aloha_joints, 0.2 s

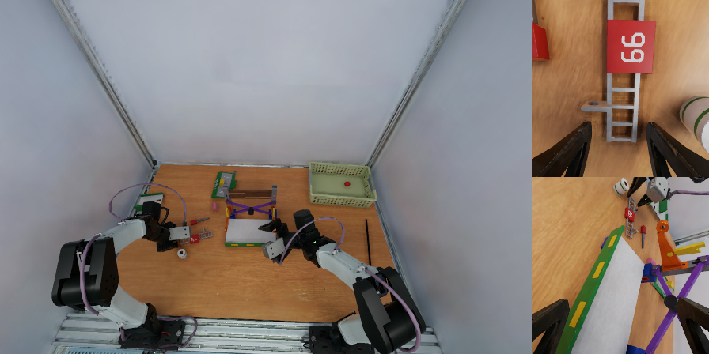R joints 24 86 41 3 -42 -92, 286 -51 121, 22 84 -50, 59 29 75, 91. L joints 9 97 50 -33 14 81, 310 315 19, 21 -21 -96, -94 -30 -14, 48. Camera -51 -64 895, 63 2 -77, 3 -100 0
[0.164, 1.685, 0.881, -0.582, 0.243, 1.415, 0.52, 0.427, 1.503, 0.710, 0.048, -0.733, -1.609, 0.99]

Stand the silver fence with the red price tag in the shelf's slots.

[0.163, 1.686, 0.881, -0.581, 0.240, 1.413, 0.52, 0.427, 1.503, 0.710, 0.048, -0.733, -1.609, 1.00]
